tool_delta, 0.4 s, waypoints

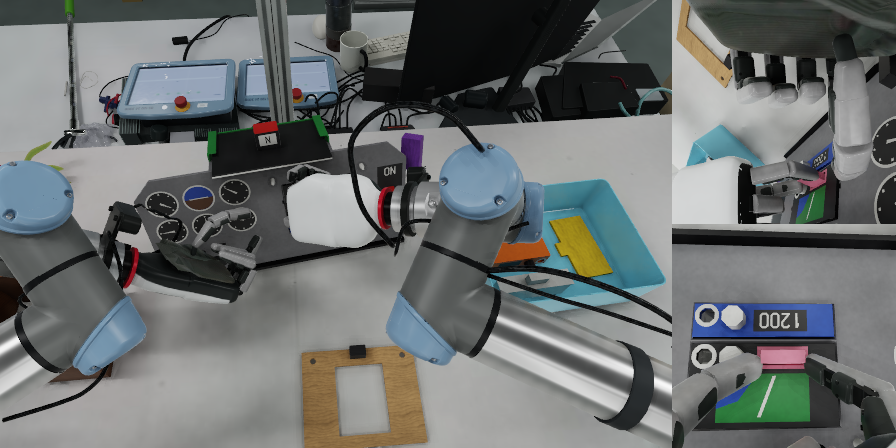R -35 657 441, -18 78 60, -97 -2 -26, 33, tips -7 81 236, -4 135 227, -24 81 150, -42 83 144, -64 89 139. L -146 650 397, 61 14 78, 29 88 -38, 39, tips 5 83 233, 1 144 224, 19 91 151, 38 92 152, 53 88 141. Camera 794, 0 85 53, 100 -1 0

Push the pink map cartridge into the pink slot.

R499501504500496500467t500499500i500499500 L500500500500500500506t500500500i500499500m500500500
